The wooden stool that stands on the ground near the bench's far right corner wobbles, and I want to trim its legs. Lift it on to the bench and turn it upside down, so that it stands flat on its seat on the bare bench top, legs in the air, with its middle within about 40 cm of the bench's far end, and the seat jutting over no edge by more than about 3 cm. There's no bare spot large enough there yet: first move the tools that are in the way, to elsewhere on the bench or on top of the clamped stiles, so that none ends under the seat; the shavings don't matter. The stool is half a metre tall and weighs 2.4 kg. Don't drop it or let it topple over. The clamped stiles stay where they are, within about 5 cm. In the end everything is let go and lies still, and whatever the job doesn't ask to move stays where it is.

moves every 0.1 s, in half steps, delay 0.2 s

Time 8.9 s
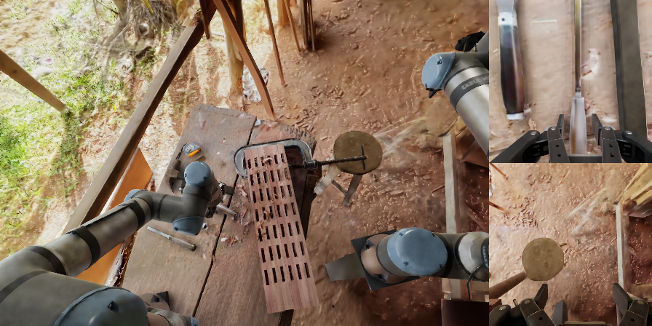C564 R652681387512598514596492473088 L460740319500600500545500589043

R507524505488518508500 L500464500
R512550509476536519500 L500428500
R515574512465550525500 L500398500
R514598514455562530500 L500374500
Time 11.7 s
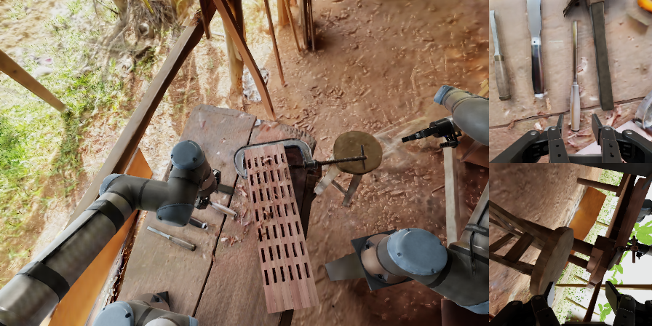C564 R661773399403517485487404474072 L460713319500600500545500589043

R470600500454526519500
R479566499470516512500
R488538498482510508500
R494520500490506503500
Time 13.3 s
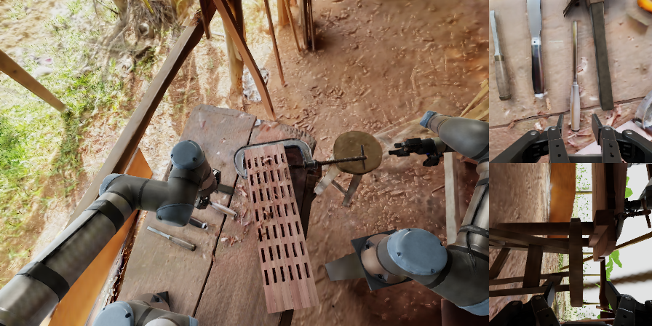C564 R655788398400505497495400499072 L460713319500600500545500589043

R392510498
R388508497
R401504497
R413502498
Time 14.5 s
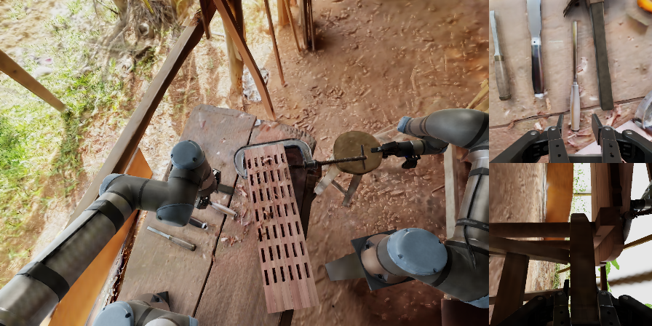C564 R634790397400503495497400499032 L460713319500600500545500589043

R502500501500500500473
R500500500500500500473
R507486505500500494473 L505496508501498498500
R512472509500498487490 L511494515503498497500
R520446514501494481490 L520490527505496493500
R527422519503490475490 L528486534507496492500
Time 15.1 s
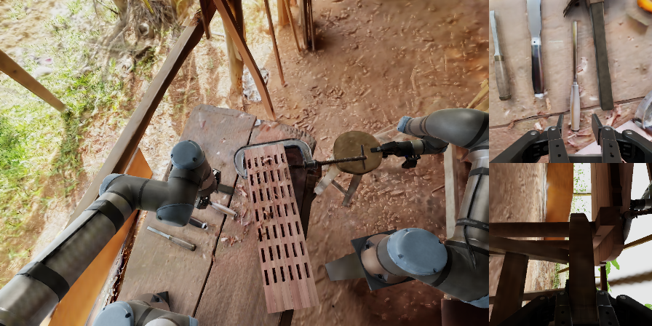C564 R634789398400504495496400499027 L460712319500600500545500589043

R535392521502484471490 L537482544509494488500
R538370525504476467490 L542480552509494486500
R541344526504468465490 L552476562513494483500
R544324525507460464490 L558472569513492481500
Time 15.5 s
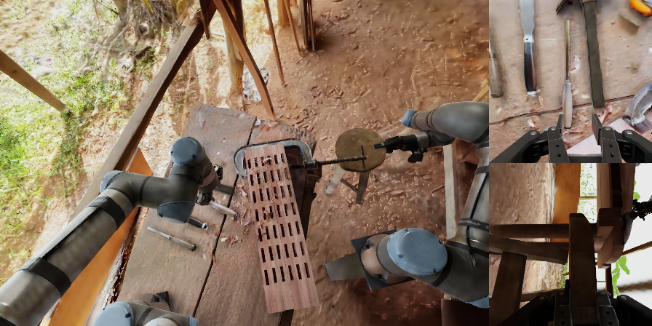C564 R637780400402515490485401497028 L463711323504600503543496590043

R543310522506454466490 L567468578515492478500
R543300522508450467490 L572464587515490476500
R538294518509446469490 L581460597517490472506
R535290515510442472490 L587458603518490470506
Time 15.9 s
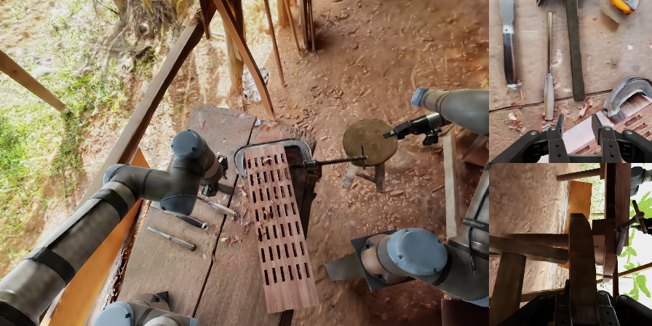C564 R642759403408529474472404491028 L470707332512599509539487591043

R530286511512440474490 L594454610519490466508
R527284508513438477490 L597452613520490465508
R521284501515438478490 L600452614518490464500
R514284497515436478490 L600450614518490462500
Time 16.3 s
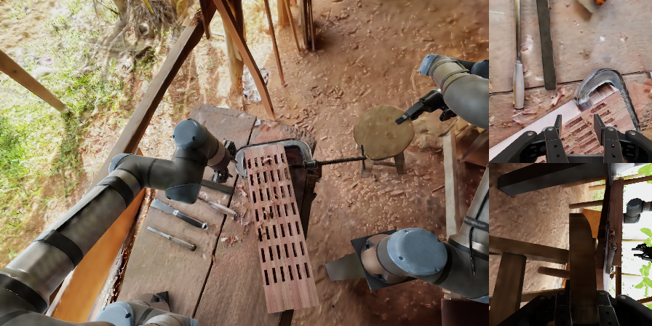C564 R646732405423542452465409478028 L482702346525595518532474591050

R507284488517436478490 L602450617518492462500
R498284482518436481490 L602448617517492459500
R487286472520434482490 L601448619518492458507
R480288463519434484490 L599448618518494458507
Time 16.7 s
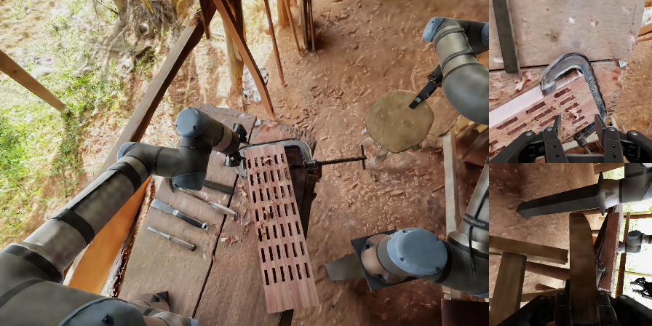C564 R647710404440550438465414464028 L492696359537589526524464590050

R467294451520432486490 L597446617519494456509
R459298444519430488490 L595446619517496455509
R452304439516426491490 L592444620517498453505
R447310435515424493490 L591442622518498451505
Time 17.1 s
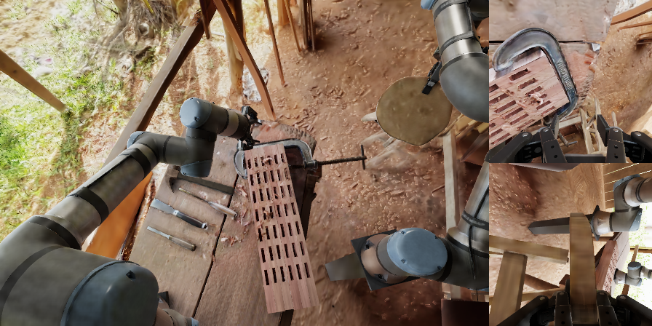C564 R644685400462559429471419448028 L505690373552579533514454587057

R448318438513422494490 L587440622519500449506
R450326439510422497490 L585440621520502448506
R453332442507422498490 L581440620521506448507
R458336446505422498490 L578442617521508450506
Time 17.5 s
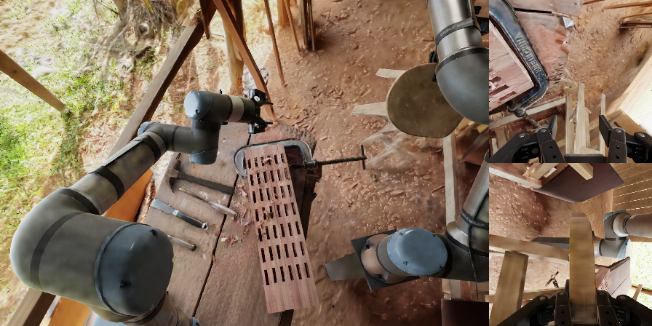C564 R637660392491564424490424436028 L517682390568561540502444583064

R462340452503422499490 L573448608522510453507
R466344455503422499490 L569452601521512456506
R469346458501420498490 L566462591519512460506
R470348459501420498490 L564468581520512465505
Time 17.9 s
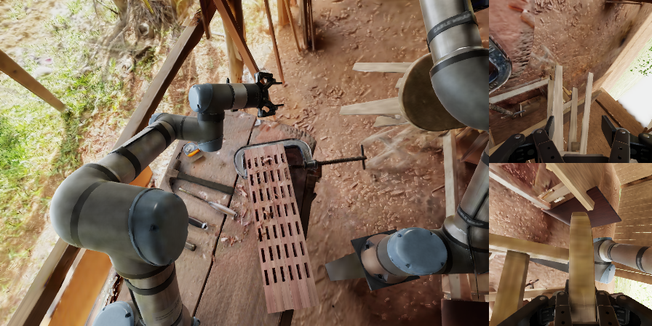C564 R632642386516566426511425435028 L526675403580542542493437578070

R473352462503422499490 L560478569518512470500
R475354463502424501490 L557484560516512474500
R478370466502430501490 L553490547514510480500
R480382469502438501490 L550494538513510483500
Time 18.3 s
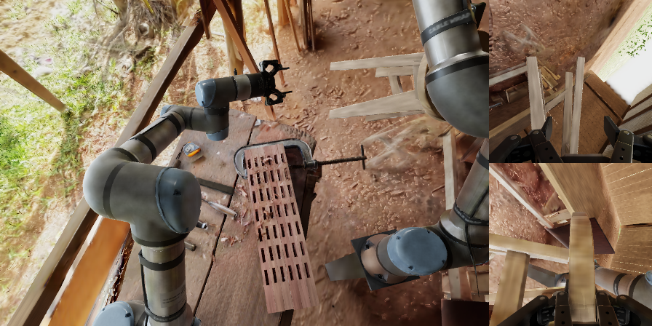C564 R629626382536566434529425441028 L532672412586529541488433574074

R484406475502450501490 L543498529509508488500
R489426479504460501490 L537500522508506490500
R492450486502474501490 L527502514505504493500
R497468490502484501490 L516502508
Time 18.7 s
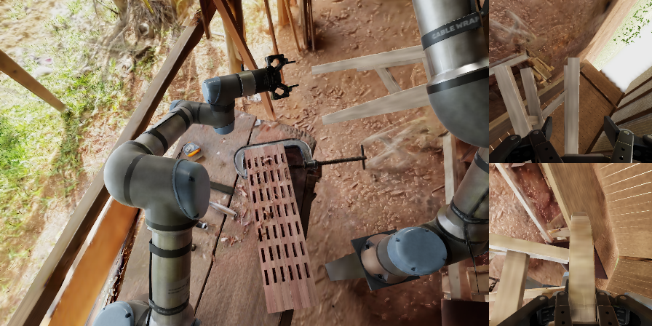C564 R626612378552567446544425450028 L538671417590521539486431571074

R500482496502492501490 L509502503
R501490496 L506502500
R503494499 L504502500
R503494499 L504502500
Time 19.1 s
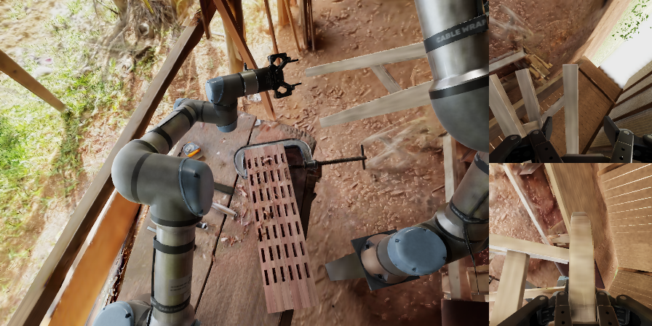C564 R625610378554567449547426452028 L539671418590519538485430570074

R503496499
hold
hold
hold
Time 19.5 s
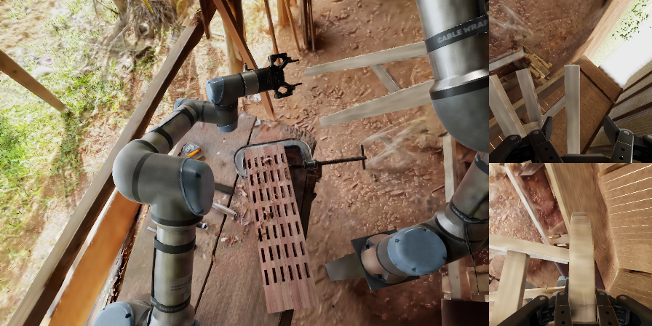C564 R626609377554567450547426452028 L540671417590519538485430570074

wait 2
L513504505
L528510510
L556518521501500498500
L579526529500498496500
L594528535
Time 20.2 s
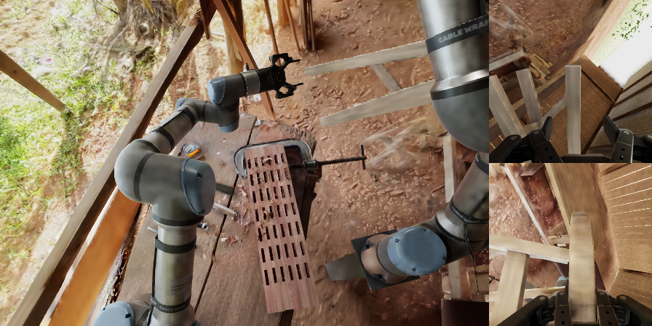C564 R626609377554567450547426452028 L542672418590519538486430570074

L601530538
L597526538
L593524537
L578518531
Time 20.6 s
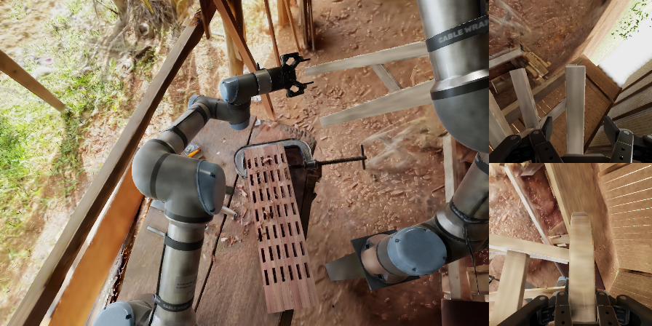C564 R626609377554567450547426452027 L553675422591518538484430570074

L565514526
L544510519501500498460
L527506512501500498460
L514504507501500498460
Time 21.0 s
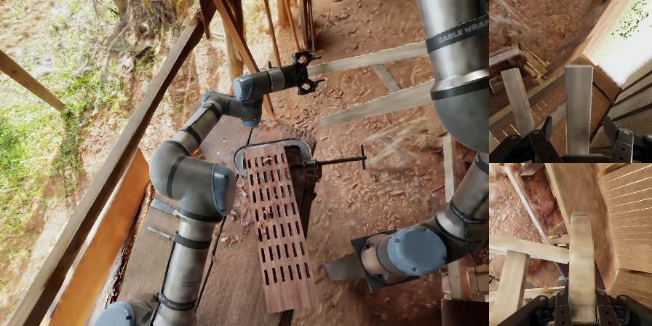C564 R626609377554567450547426452027 L563678426591517539484430570074

L507502505
L504500501500500500460
L502500501500500500460
L500500500500500500466
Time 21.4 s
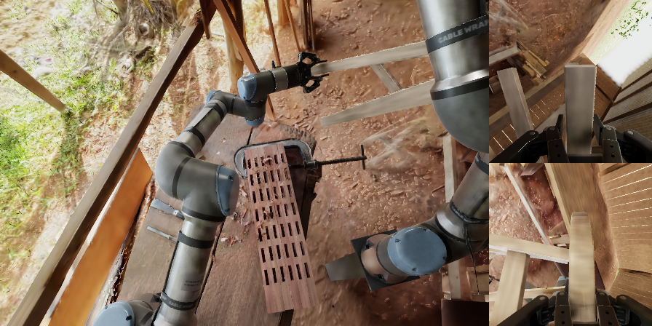C564 R626609377554567450547426452027 L564678427591517539483430570034

L498500499500500500466
L498500499500500500466
hold
R497502501 L493498502501500503490
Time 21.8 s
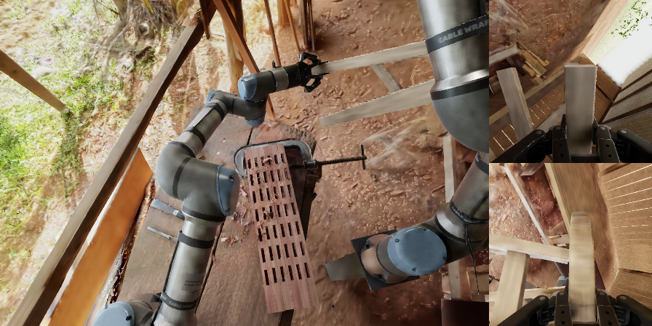C564 R626609377554567450547426452028 L565678427591517538483430570033

R497506503501498503490 L488496504
R492512505502498505490 L473492509504498506490
R488516508505496508490 L460486515505496508490
R481524512508496514490 L441478521508496514490
R475530514509494516490 L426472526509494516490
R467540520511492521490 L407466531513492522490
